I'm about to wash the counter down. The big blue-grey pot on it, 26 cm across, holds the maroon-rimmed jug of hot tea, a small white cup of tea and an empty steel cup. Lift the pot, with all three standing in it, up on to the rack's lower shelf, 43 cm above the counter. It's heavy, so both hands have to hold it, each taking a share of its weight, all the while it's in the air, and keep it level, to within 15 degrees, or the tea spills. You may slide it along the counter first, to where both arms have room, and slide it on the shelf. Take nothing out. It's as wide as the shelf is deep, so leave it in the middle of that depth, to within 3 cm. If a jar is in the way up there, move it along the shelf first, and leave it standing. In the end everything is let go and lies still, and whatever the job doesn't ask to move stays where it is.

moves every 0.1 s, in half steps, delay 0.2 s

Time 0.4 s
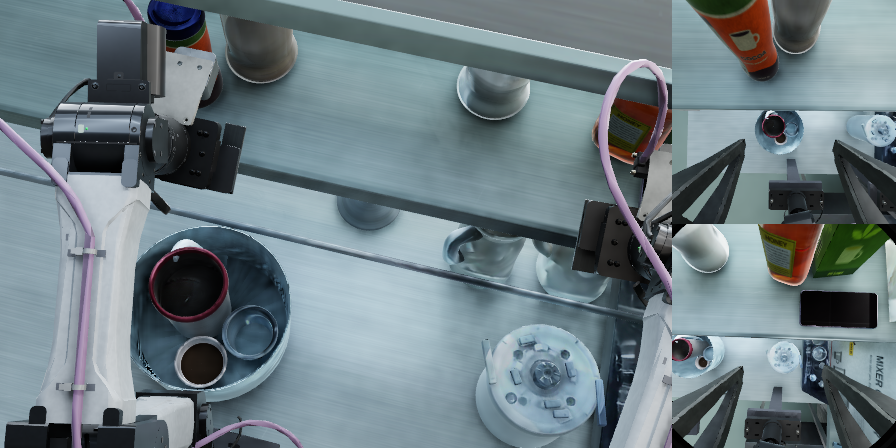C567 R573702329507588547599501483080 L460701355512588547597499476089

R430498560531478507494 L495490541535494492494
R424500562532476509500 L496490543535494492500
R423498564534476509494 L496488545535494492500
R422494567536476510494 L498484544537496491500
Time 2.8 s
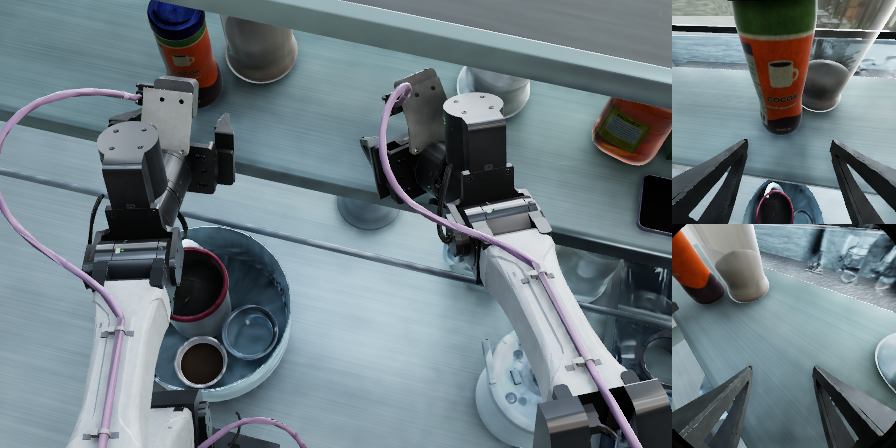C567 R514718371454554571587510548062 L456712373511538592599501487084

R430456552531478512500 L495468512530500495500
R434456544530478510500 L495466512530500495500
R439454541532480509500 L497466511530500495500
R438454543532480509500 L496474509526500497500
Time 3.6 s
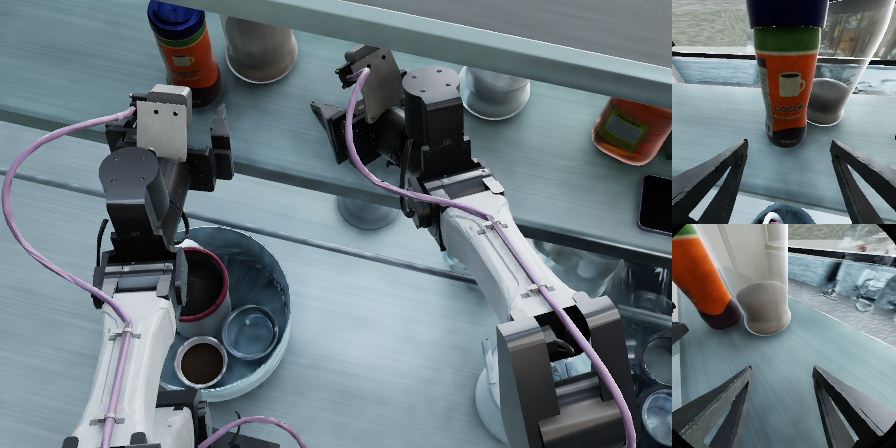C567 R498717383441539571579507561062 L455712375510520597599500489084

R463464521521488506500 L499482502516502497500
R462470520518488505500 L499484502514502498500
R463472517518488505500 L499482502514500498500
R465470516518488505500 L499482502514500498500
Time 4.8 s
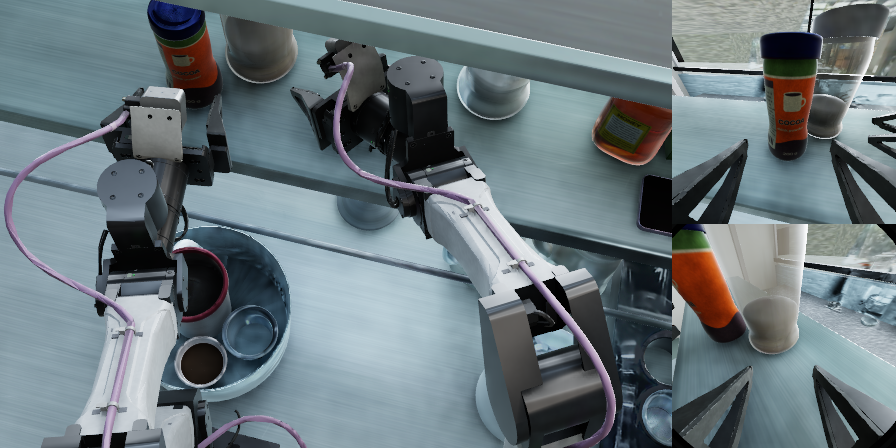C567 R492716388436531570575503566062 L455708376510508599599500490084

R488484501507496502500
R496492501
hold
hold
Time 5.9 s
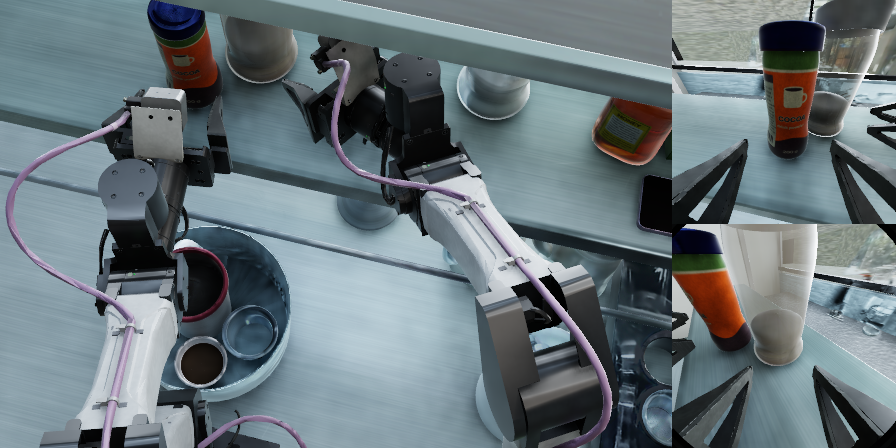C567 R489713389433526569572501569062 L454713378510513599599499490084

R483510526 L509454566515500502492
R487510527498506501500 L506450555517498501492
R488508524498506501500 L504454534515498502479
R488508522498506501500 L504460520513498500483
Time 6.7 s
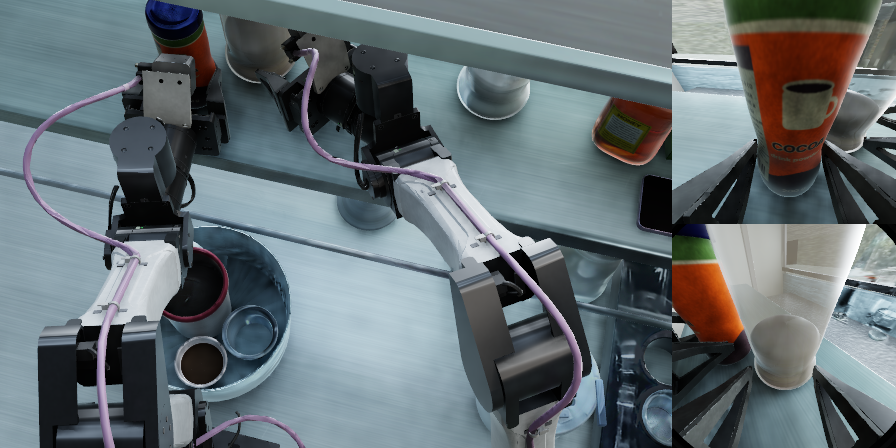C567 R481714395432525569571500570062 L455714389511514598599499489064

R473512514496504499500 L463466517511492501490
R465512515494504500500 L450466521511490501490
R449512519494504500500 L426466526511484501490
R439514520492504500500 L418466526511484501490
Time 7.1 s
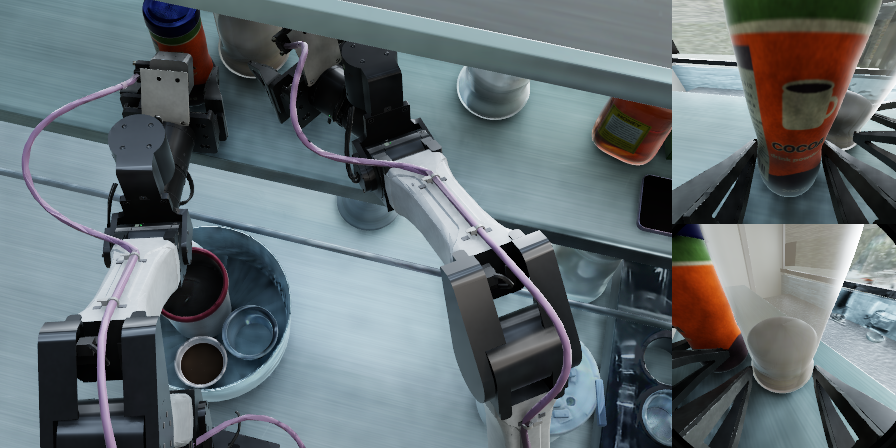C567 R478714397432525569571499570062 L453714390509514599600499491064

R431514520492506500500 L414466527511486503490
R431516520491506498500 L418466526511486503490
R454518514489506499500 L445466520511492503490
R462522513489506499500 L456466519509494504490
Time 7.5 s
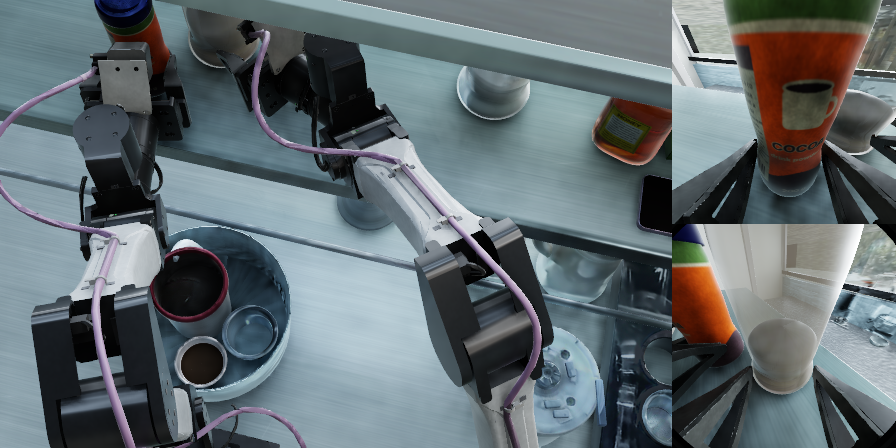C567 R468714401432524569571498571062 L440714393499514599600498501064

R469524513489506499500 L459466518509496504490
R467524516489506499500 L455466517509494504490
R474524510489506499500 L467468514509496504490
R479524506489506499500 L476468511509498504490
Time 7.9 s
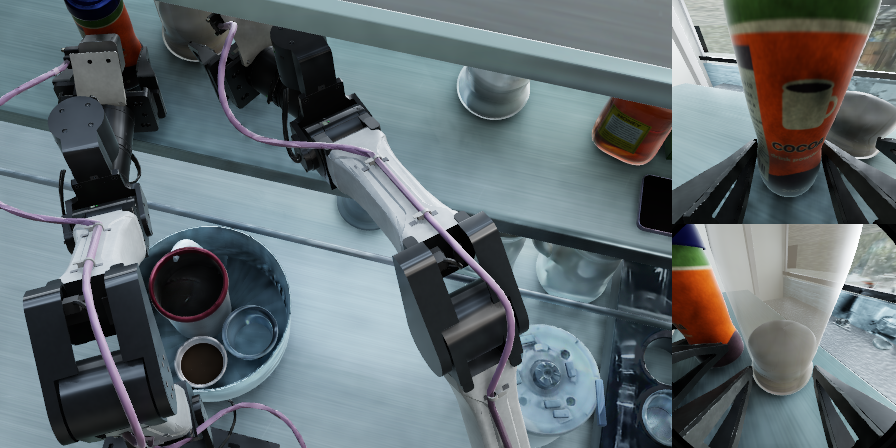C567 R460713403432523569571498571062 L432714396494514599600498506064

R483526505489506497500 L481466512509498504490
R481526506489504497500 L479466513510498505490
R481526506489504499500 L476468511510498505490
R484526503489504499500 L480468510510498505490
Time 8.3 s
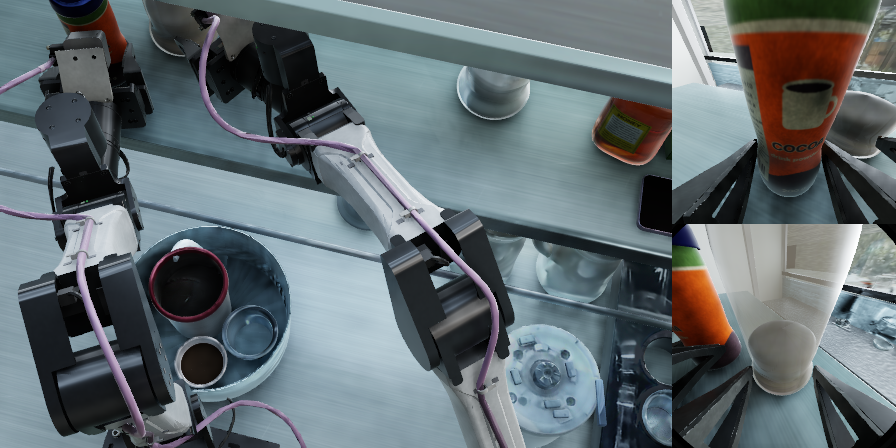C567 R456713405432523570571498570062 L428714397492514599600498509064

R484526503489504499500 L482468509509498504490
R484526503489504499500 L484468509509498504490
R486526502489504499500 L486466508509498504490
R489526499489504497500 L488468508510498505520
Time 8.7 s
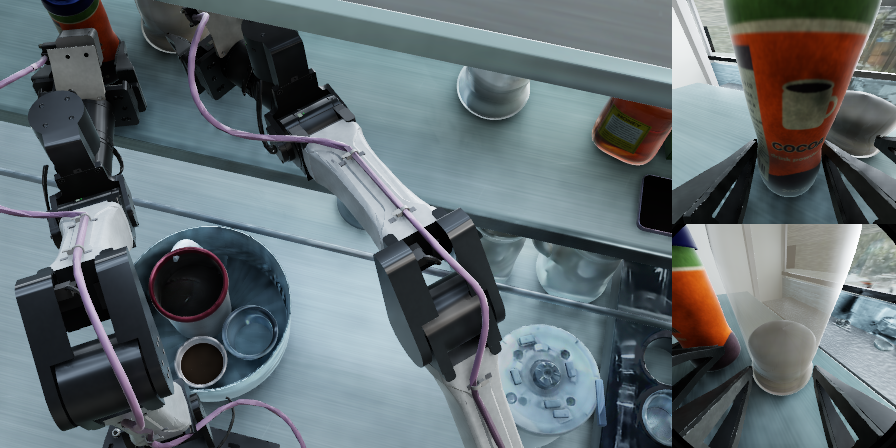C567 R454713406433523570572498570062 L426714397490514599599498510064

R495526497489504497500 L490468509510500505520
R497526497489502497500 L492468509510500505514
R497526497489502499500 L493478506505500503500
R498526499489502499500 L495486506
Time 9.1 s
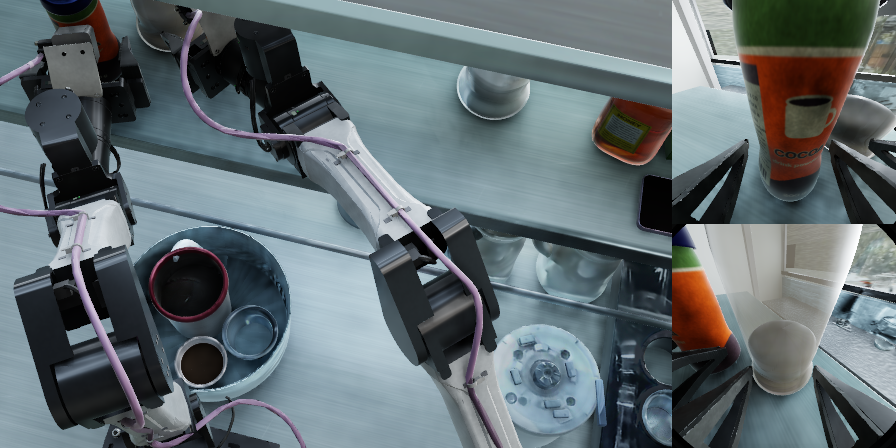C567 R452713407433524570572498570062 L425712398490511599599498510083

R498524499491502498500 L495490504
R499522498493502498500 L498498501
R499516498
R501508498 L502504501
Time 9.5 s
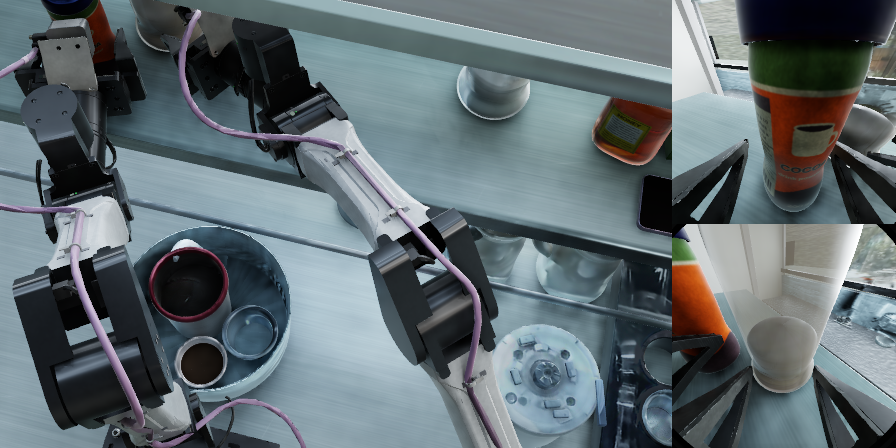C567 R452715406433526570572499569062 L424710398489509599599499511083

L502504501
L500504500
hold
hold
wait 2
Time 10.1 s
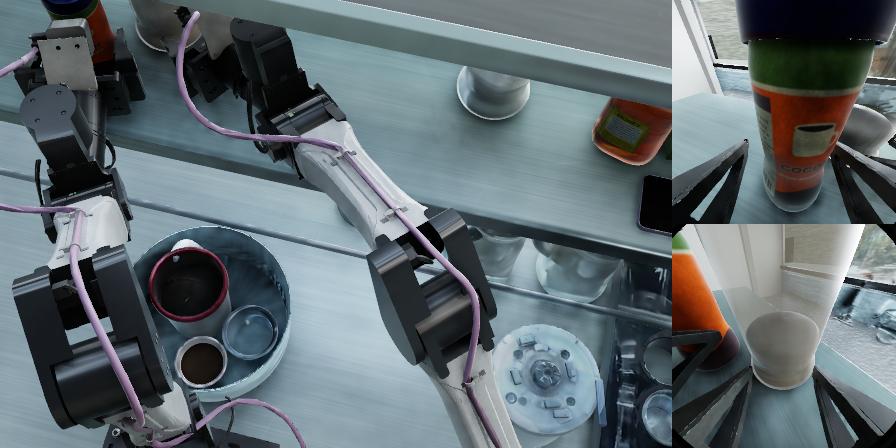C567 R452716406434527570573500569062 L424710398490509599599499510083

R501494502
R501492502
R501492502
R501492502
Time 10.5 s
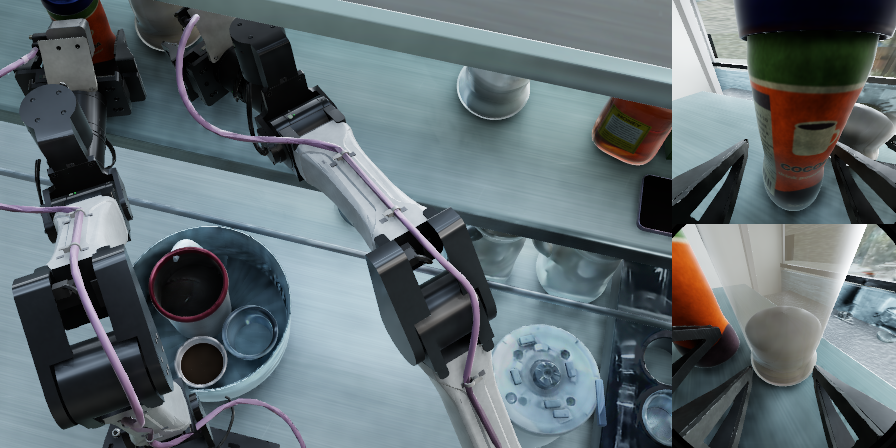C567 R452717406434528570573500569062 L424710398490510599599499510083

R501490502
R501492502
R501492502
R501492502
R501492502
R501492502
R501492502
R501492502
R501492502
R501492502
R501492502
R501492502
R513486488 L505498480
R526482474 L509496460
R543476454498502501500 L513496431
R551458439 L518500411
R544440445503504503500 L517506424
R536442437499508504500 L512520428494504500500
R529456429495514504500 L508532429489506499500
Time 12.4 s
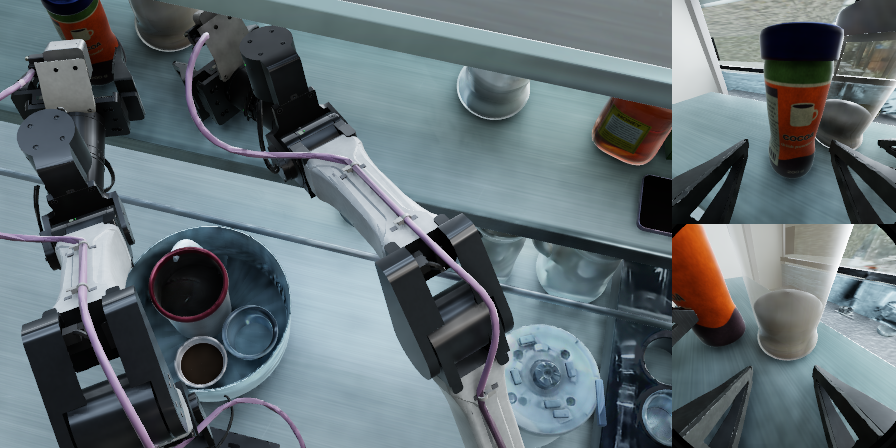C567 R456719399435532569573501569062 L425708389489508599599499511083

R531474414487520500500 L505544419485508498500
R519482430490516501500 L509536439487508498500
R510488428485520500500 L509544452487510498500
R513502425480524497500 L506558457482510497500
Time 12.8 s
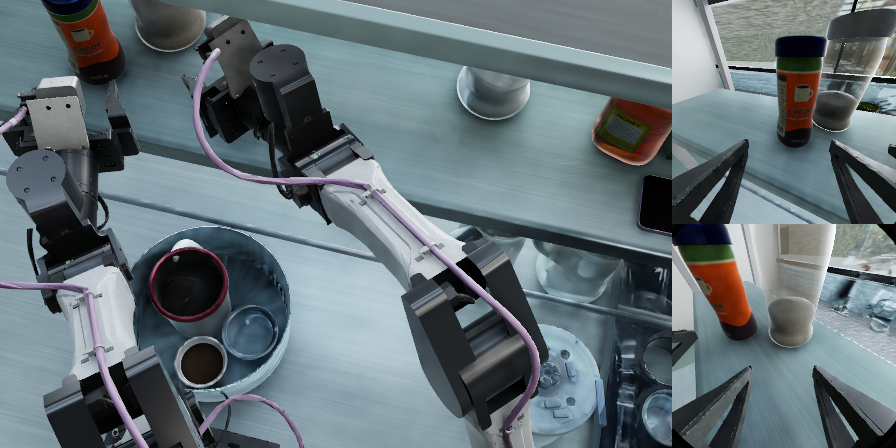C567 R460712388437532571576502565062 L424708377489509599599500511083

R516516412474530495500 L500568450480510495500
R515516425478524496500 L505554459484510496500
R520518427478528496490 L506556465484512496500
R526530426476532495490 L507566467482512497500
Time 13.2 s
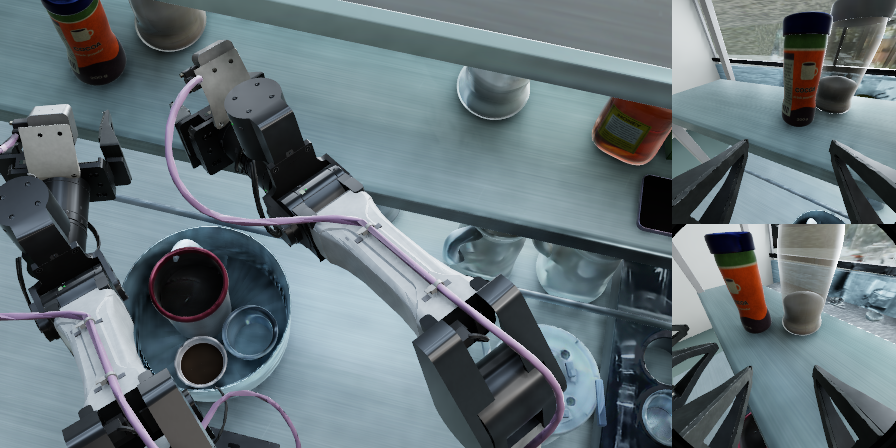C567 R457710375443537574581507559062 L421713370491515598600500509083

R527542415472538491494 L501578462478512496500
R521534431477528494500 L506566471482510497500
R530544437477532494490 L512574478480510497500
R541558442477536494490 L513588480478512496500
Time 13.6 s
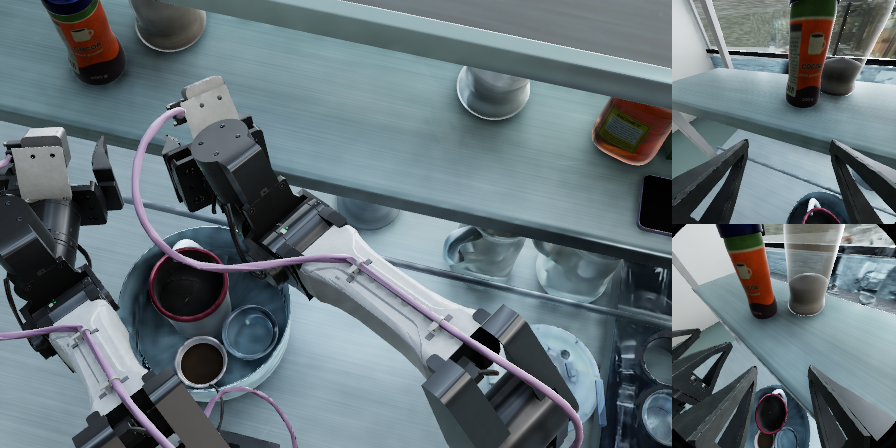C567 R456712365451544575586510550052 L419719366493521598600501507083

R545570435475540493494 L508602477474510495500
R542580431475538493500 L508608477471510494488
R545582439477538492500 L513606480472512496488
R554586449479540494500 L515606481472512496494
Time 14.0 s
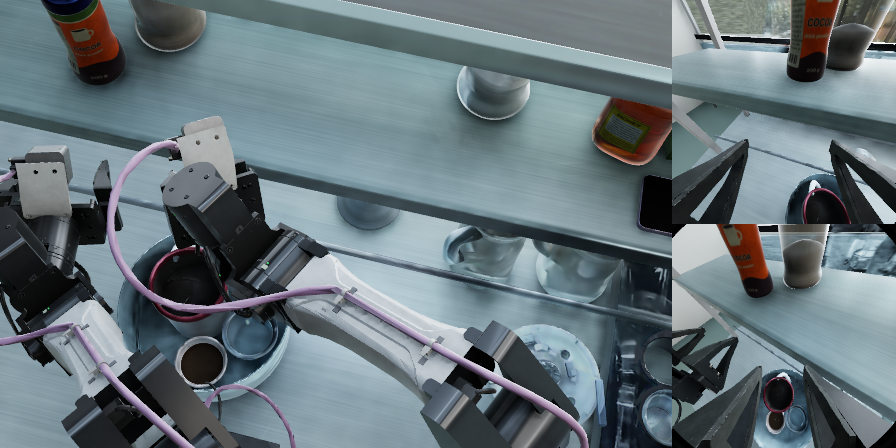C567 R457721354462553576592513536042 L418731363497532595600500503078

R553568466483534492500 L516582483479510498500
R550574471485534492500 L518578482480510497484
R548586473485534492500 L516578483480510497483
R551610468482534489500 L515590481476510497491
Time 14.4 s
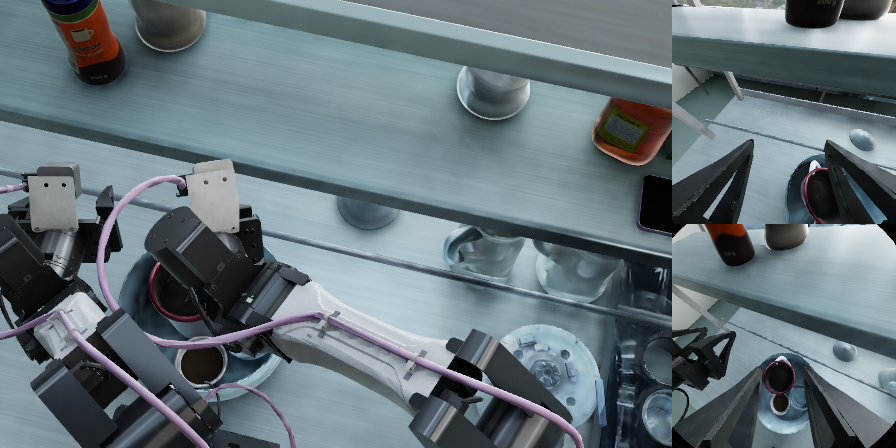C567 R460729349472558576596515524042 L418742362500542591600500500068

R548604471481528487500 L516572483480508497500
R549604475483528484500 L515566481481508499486
R550598477484530488500 L513568481481508499486
R553610474483532486500 L510582478476508497492
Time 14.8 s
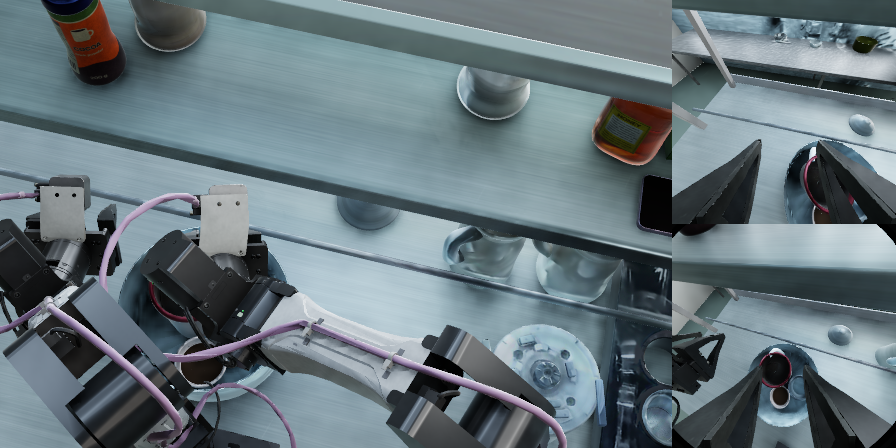C567 R463739346481564575598517511042 L419752361504550586600499496053

R552598472485526486500 L509566481480506497500
R555598474485526486500 L503560482482506501492
R557596473487528485500 L502558485482508503492
R557606473487530485500 L503570482477508500500
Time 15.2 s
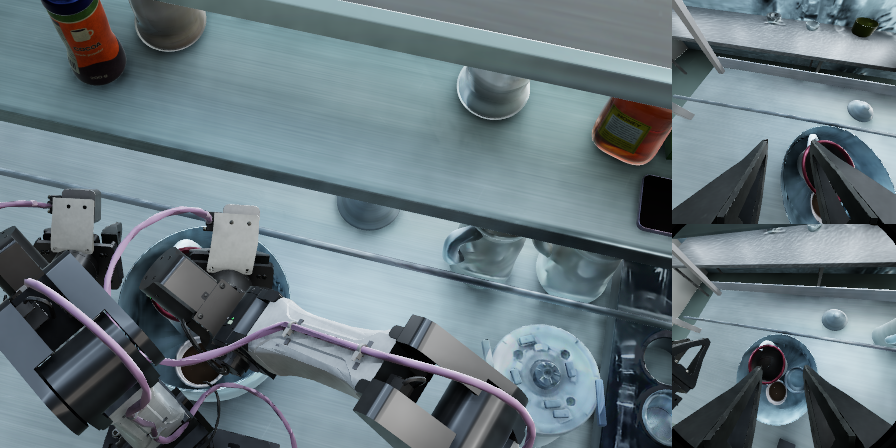C567 R465751344489569572599516499042 L420762359509558581600496492041

R555592474489524482500 L505560482481506499500
R559592472489526484500 L507560481481506499500
R559588472489528484500 L506564479479506500500
R562600469487530485500 L506574477477508499500
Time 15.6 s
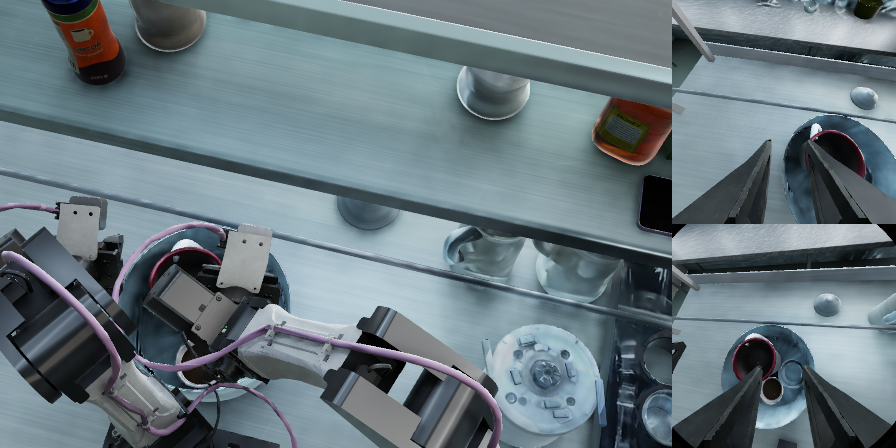C567 R468763342497573569598515488042 L420770358512564576599496488035

R558586470489524484500 L506560479481506499500
R557578473491522484500 L508556479481506499500
R553568476494522485500 L510552478483506499500
R553570476494520485500 L510554478483506499500
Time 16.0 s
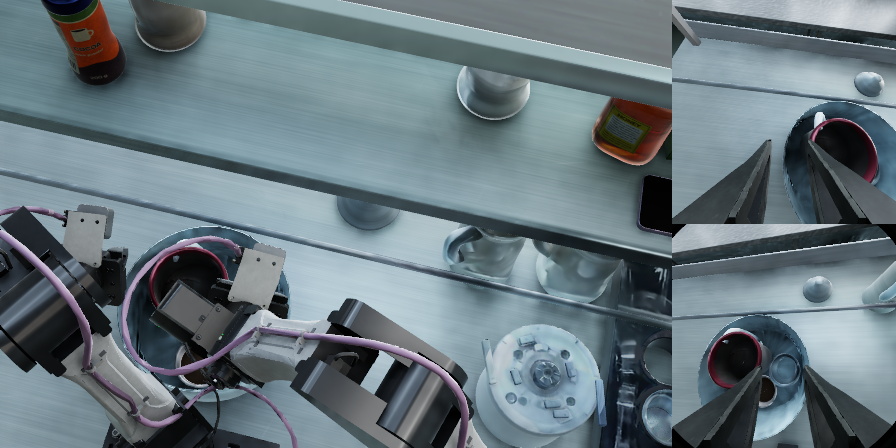C567 R471775339505576564596513477042 L420779356514570570599494485035

R551566477494518485500 L512550478483506499500
R542544481496514487500 L513536480487504498500
R539534484496514487500 L510530485489502499500
R535530485499512488500 L512530484489502497500
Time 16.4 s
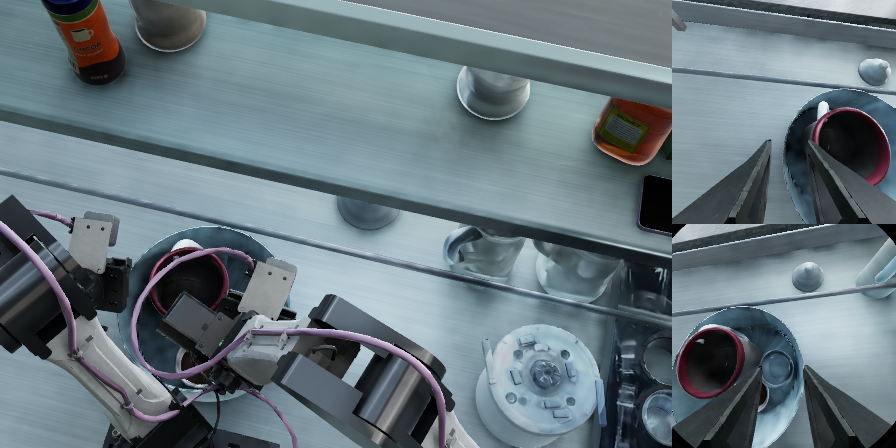C567 R475784337511579561594511469042 L420785355516574565598494483035

R535530485498510486500 L514532483489502497500
R537530485498510486500 L514528483489504497500
R535530485498508486500 L514526483489504497500
R533528486498508486500 L514526485489504497500
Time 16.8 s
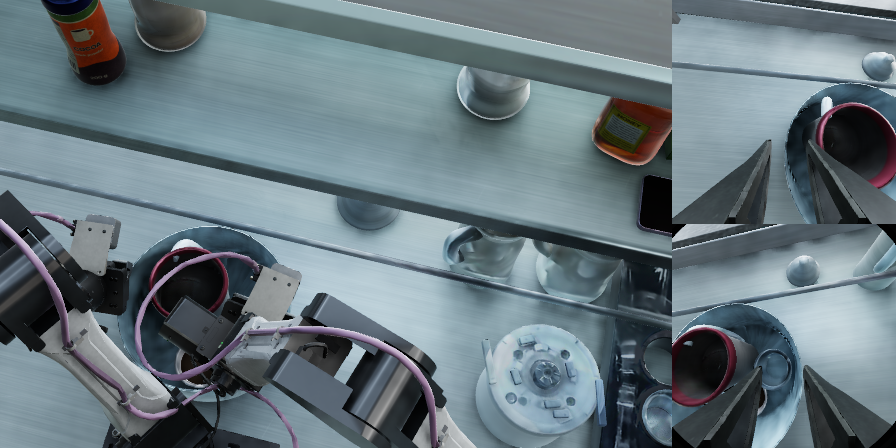C567 R476788337513579560593511465042 L419788354516576563598494482035

R533526486498508486500 L518528482488502495500
R532520489498506486500 L521526479488502495500
R532516489498506486500 L521522479490502495500
R530512489498504486500 L520516482490502495500
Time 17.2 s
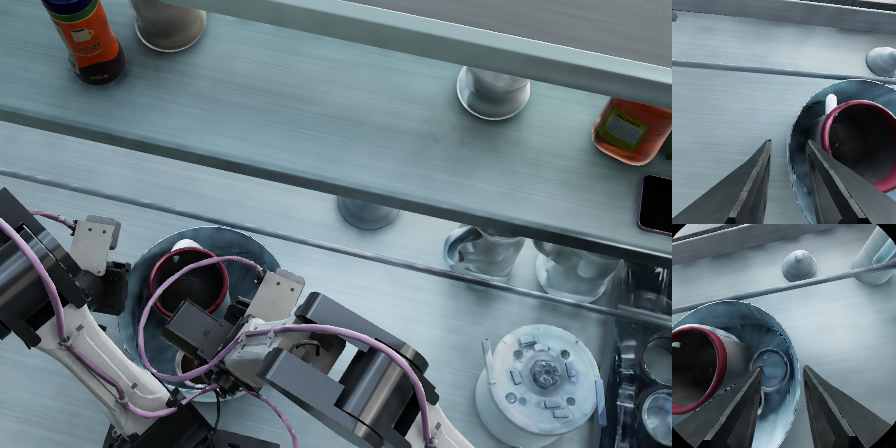C567 R477791336515580558592511462042 L419790355516577562598495481035

R530510489498504486500 L520516482492502494500
R531510487497504484500 L520516484492502494500
R533512486497502484500 L522516483492502494500
R532510489498502486500 L520514484492500494500
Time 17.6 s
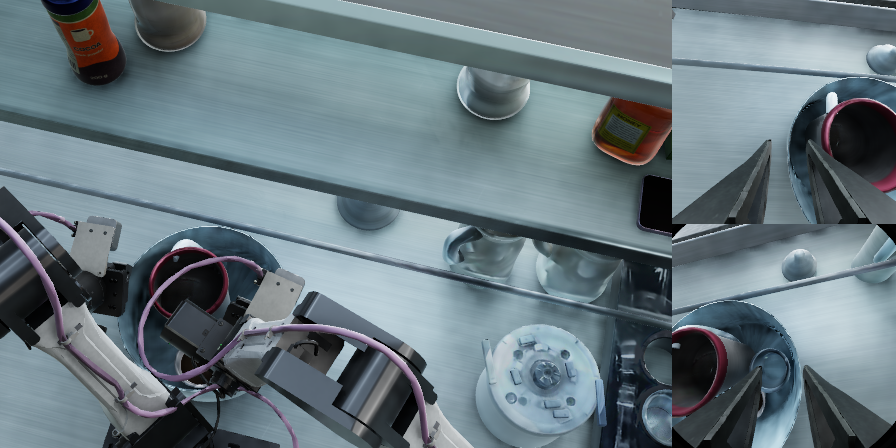C567 R476791336515580558592511461042 L419790354516577561598495481035

R524506491499502488500 L516510485493500496500
R521504492500502492500 L513508488494500495500
R515504494500500494500 L508504493
R509504495 L506502498
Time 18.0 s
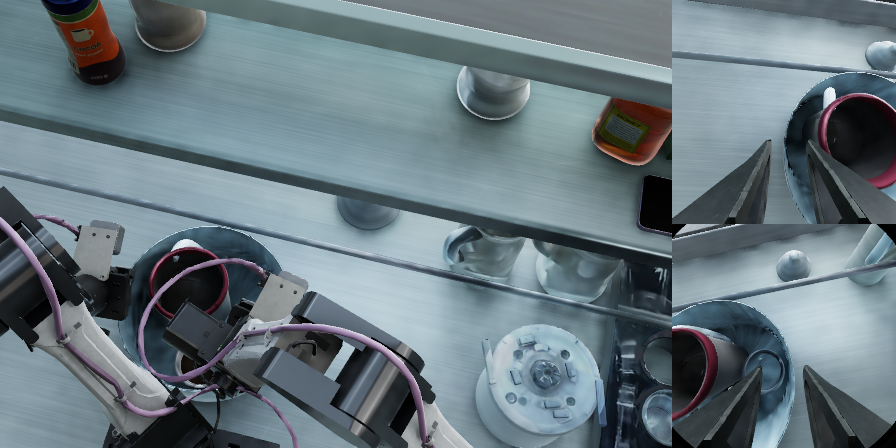C567 R478792336519579558591508460042 L420792353517579559598493481035

R505502496 L504500499
hold
hold
hold
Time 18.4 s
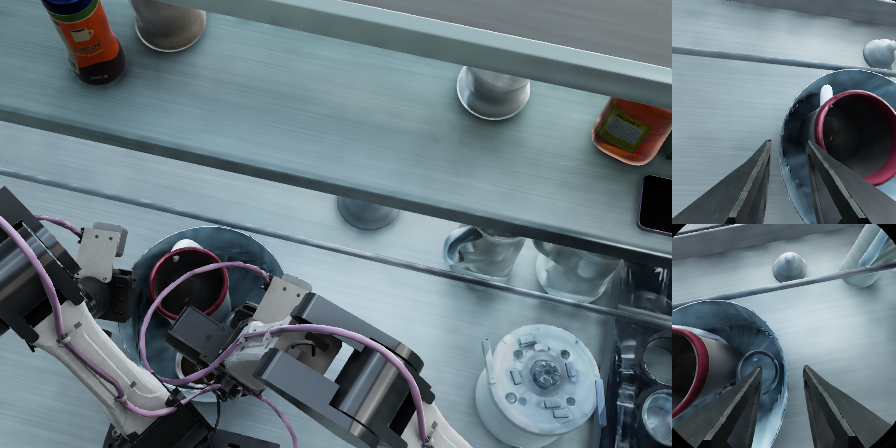C567 R480793335521579558592505460042 L421792352518579558598491481035

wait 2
R494524500 L499524502
R491542498 L499544502
R489550499 L497550505
R485544505 L489538514506500505500
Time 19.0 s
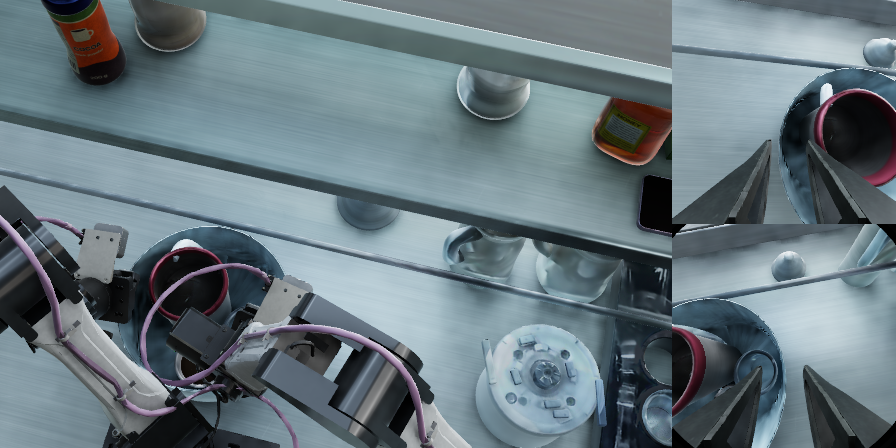C567 R481794334521579557592504460042 L422794351519580557598490481035

R476528511504502507500 L478524523509500510500
R473520516505502511500 L485530513504498507500
R475518514505502509500 L486524510504498505500
R481516512505502509500 L486516515506500507500
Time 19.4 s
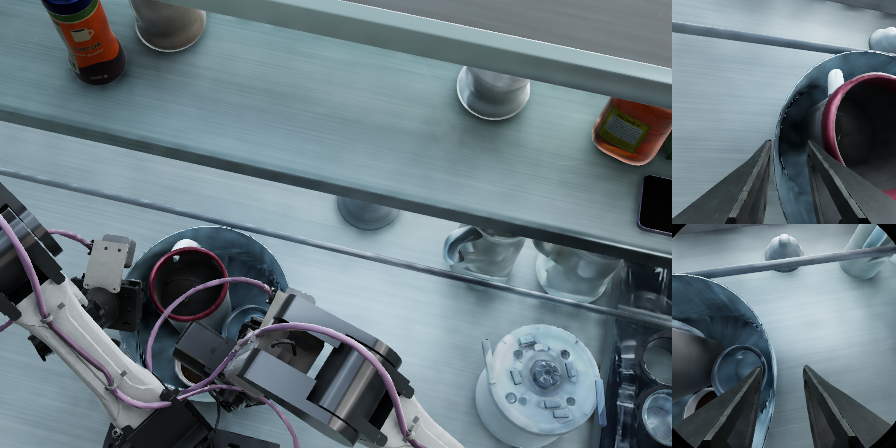C567 R482803333524579556592500461042 L423802351520580557598489481035

R480514510504502507500 L486514515506500507500
R480514510504502507500 L486514515506500505500
R480512510504500507500 L487512512506500505500
R482508511504502507492 L487508514506500505492
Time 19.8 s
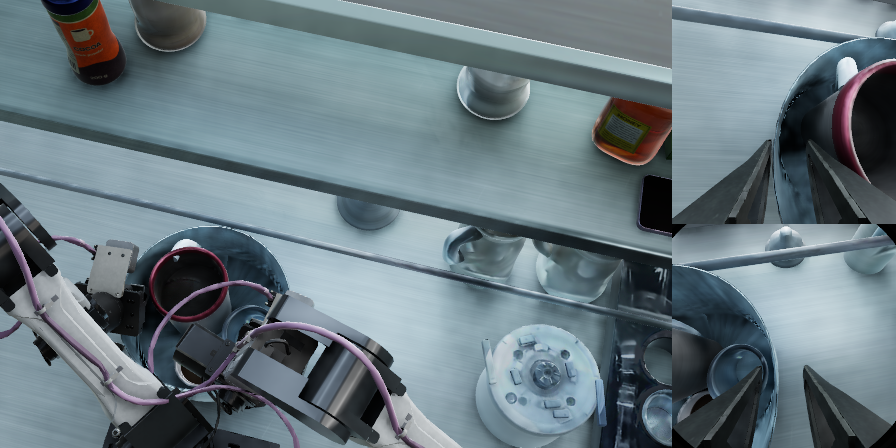C567 R481806333523579556592501461042 L423806351520580557598489481035

R484506511504502507492 L489506512504500505492
R484502511502502508462 L489502512504500505468
R484500511502502508465 L491500511504500505472
R493502506501500502486 L498500507504502501486
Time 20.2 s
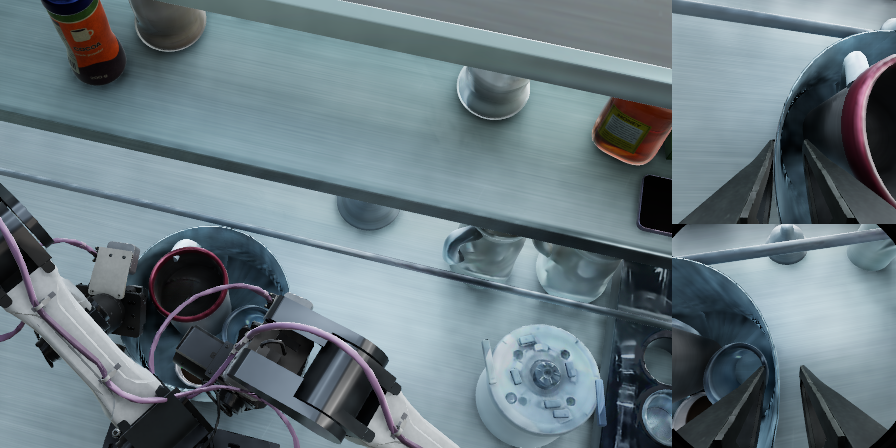C567 R480808333522579557592503461025 L422808351519580557598490482021

R496500507500500500489 L501500504502502499487
R498500507500500500489 L501500504502502499487
R496500507500500500489 L503500503502502499487
R493500506
R495500506
R495500506
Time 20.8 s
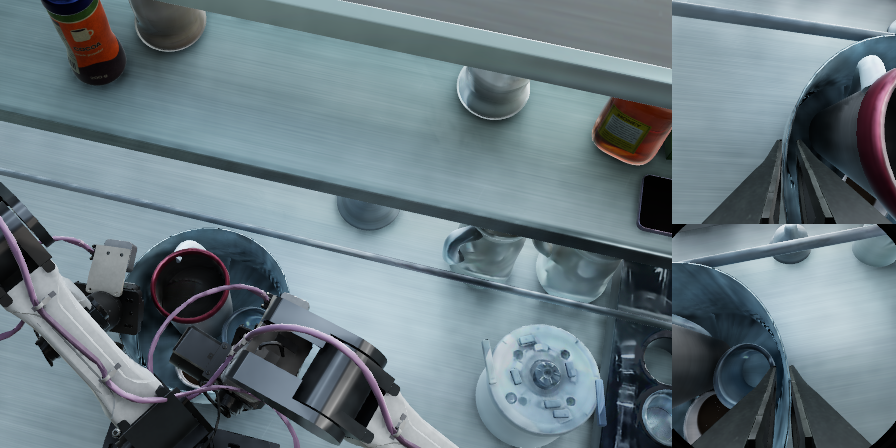C567 R479808333521579558592505460012 L421808352517580558598492483013

R497500505
R497500505
R497500505
R497500505
R497500505
R495474510509500502490 L495478512509502502490
R494448514515502500490 L486458523516502506490
R495420520521504502490 L490430530523504506490
R497392526526504503490 L490404538529506506490
R514366519526506503490 L504378536527508507490
R527348513525508501490 L518362532526508505490
R549338502525512499490 L545352526525510501490
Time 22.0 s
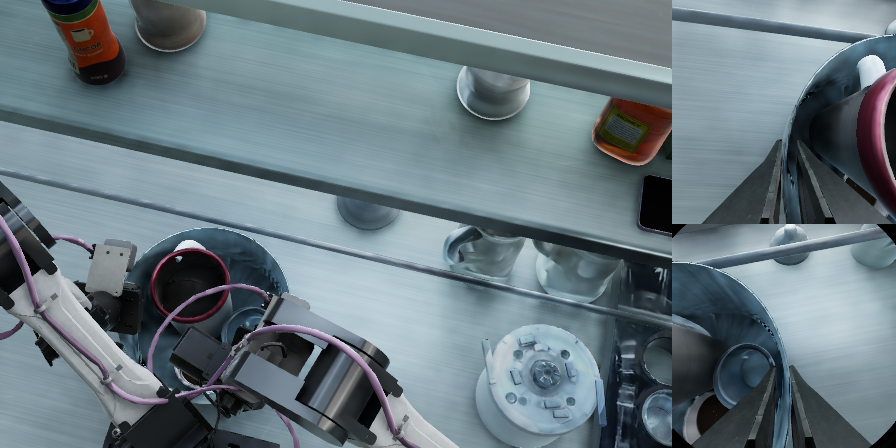C567 R480804332520579558592506460012 L421803351516580558598493483013

R565336495524514497490 L561350524525512499490
R581338487524516497490 L577352521523514500490
R589344482522516496490 L585356519522514498490
R593354475522516496490 L589362518520514498490
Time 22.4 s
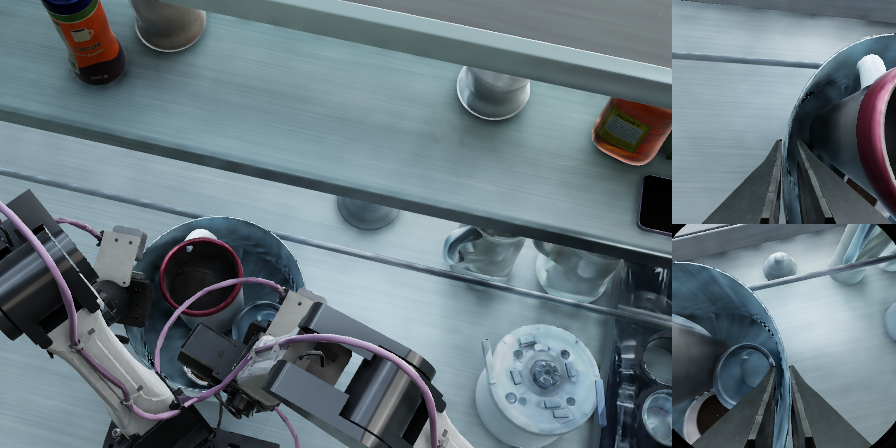C567 R488787328523578558590506456012 L431786350518579558597494478013

R596360472519516494490 L590364515520512496490
R600368464519516494490 L594364514522512496490
R605372459519516492490 L595364512524510495490
R607376452518516491490 L598364507526508495490
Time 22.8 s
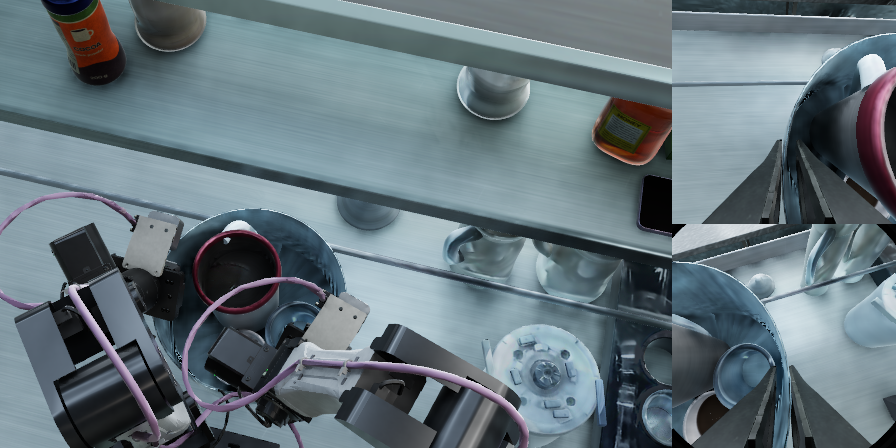C567 R502771321527578556586507449012 L446770347523579557595494469013

R608378448518516489490 L597362505526506495490
R605378446516514489490 L593352504529504492490
R604378449516512491490 L590340507531500491490
R573404470519508492490 L555362524531494493490
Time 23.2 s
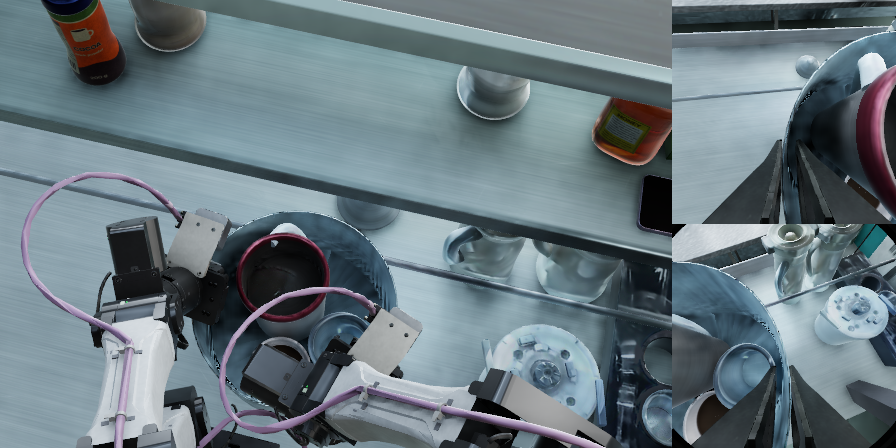C567 R517757311534578553582503442012 L464758341529579554592493461013

R571402473519504492490 L551354518533490490490
R573396470516500491490 L554344513532488489490
R563406480518498491490 L540354522534484488490
R563388488520494490490 L538336516536480481490
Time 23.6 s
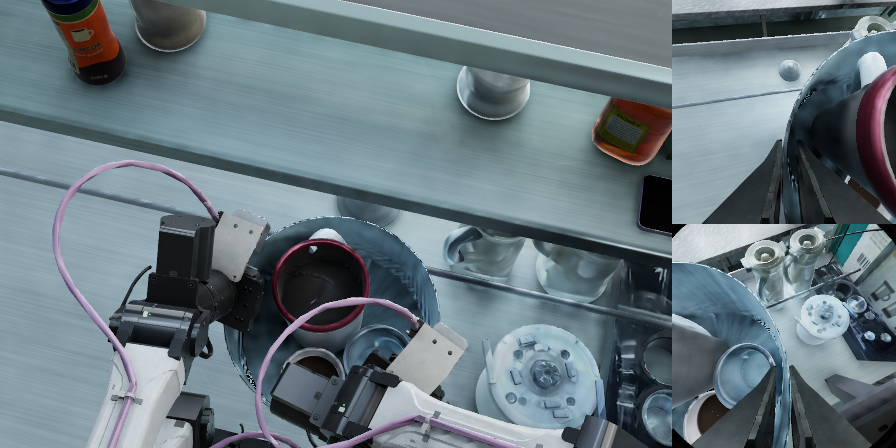C567 R525748304536578550579503439012 L473749337531580552590493458013

R562374490519488488490 L536324508535476477490
R553390497519488488490 L528338517536476479490
R546374507521484487490 L515324516535472477490
R528406517521486487490 L504358528534474475490
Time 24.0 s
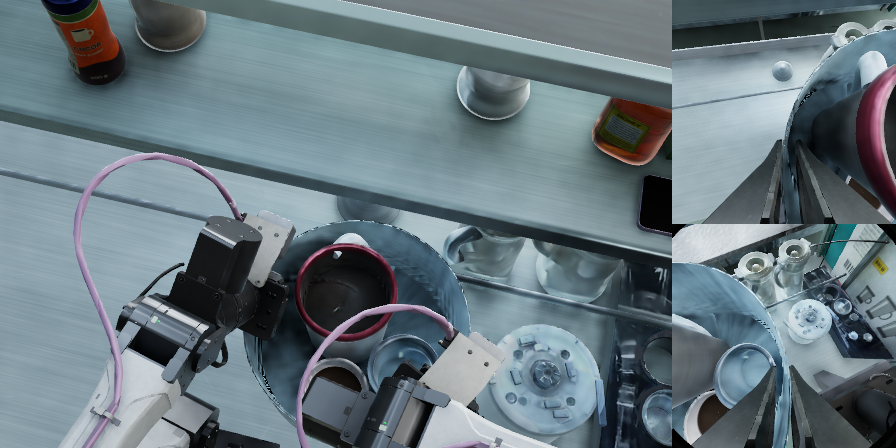C567 R532737299535579550579503439012 L480738331530581551590494458013

R527384519522480489490 L501336518533472476490
R523408520522482489490 L503358524534474475490
R514384533523478493490 L492334523534470475490
R512408534522482491490 L493358531536474473490
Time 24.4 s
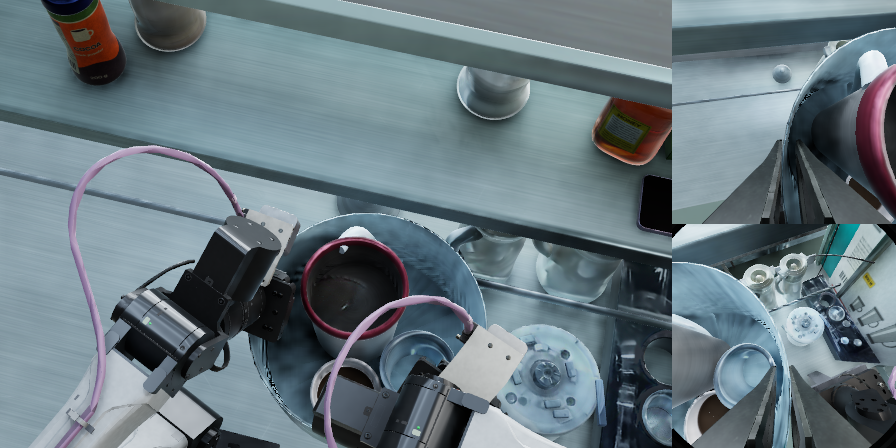C567 R535726298533579551582503443012 L481727327527581552592494461013

R502384543525476493490 L483336528536470475490
R493370554526472497490 L475324530536468475490
R494386550526476497490 L480340531536472475490
R488378558526472497490 L474336533539472476490
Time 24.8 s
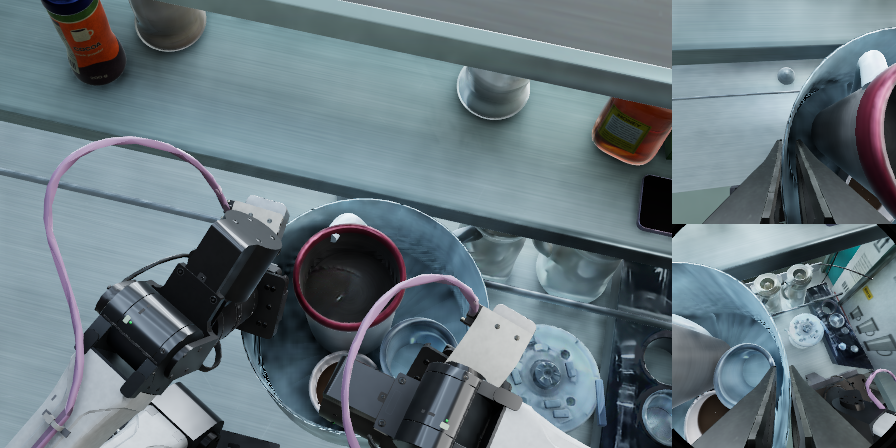C567 R534713300529580553586503450012 L478714325522581554595494469013

R476378576527472500490 L471338542539474476490
R478396567525476501490 L477354542539476476490
R470390582528474504490 L476346555544480479490
R471408588529480506490 L478366567544482481490
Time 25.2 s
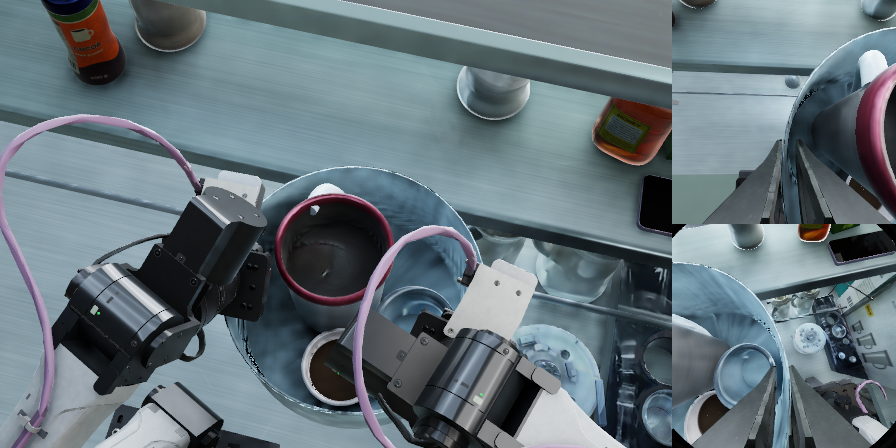C567 R532701306524579557591503458012 L474702326518580557597494478013

R465412602530480510490 L477366584547486482490
R464418611532482511490 L478370596552488485490
R471428586532488511490 L490382578554494484490
R473426587534490511490 L490382586556496486490
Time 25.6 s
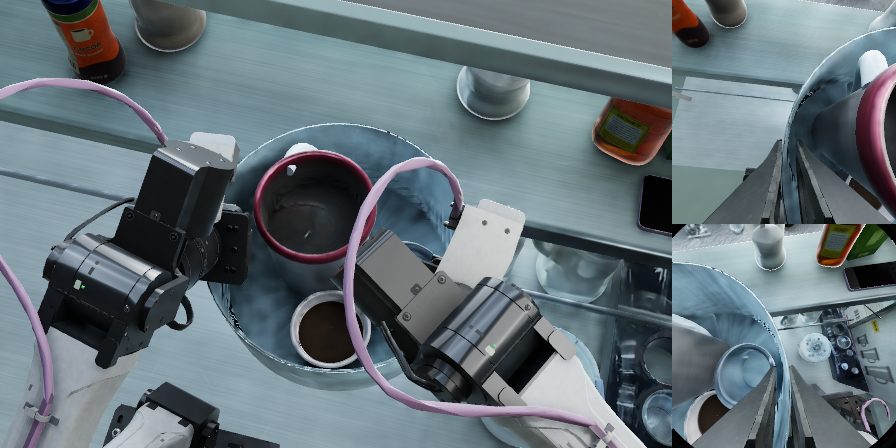C567 R529694316519579558594503465012 L469695332513581557599495486013

R474426595539494512490 L483384599557494488490
R474428583537494512490 L484384588557494489490
R473424587539496513490 L486378594560496491490
R476420588539498513490 L481374599560496493490
